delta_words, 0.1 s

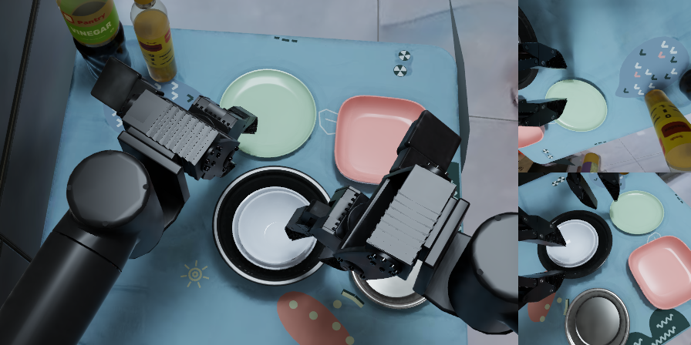R 64 830 227, -27 95 19, 79 33 -52, 12. L -30 870 371, 22 91 34, 51 -40 76, 15. Camera 924, 0 93 36, 100 0 0

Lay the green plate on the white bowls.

R right 4 up 6 near 1 tipaway 0 open 1 L left 2 down 1 tipaway 0 open 1
